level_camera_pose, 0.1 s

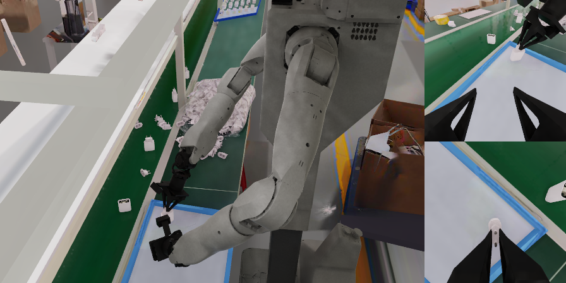R -173 1242 1362, -37 89 -28, -58 1 81, 12. L -174 1215 1158, -40 54 74, 88 0 47, 69. Base. Head 0 60. Camera 1328, 0 56 83, 100 0 0
R457810590463589472442501581012 L457804540460554574588500547069 B500500500 E500500

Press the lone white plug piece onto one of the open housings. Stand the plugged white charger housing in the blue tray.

R455809591462588473442500581000 L456804540460554574588500547070
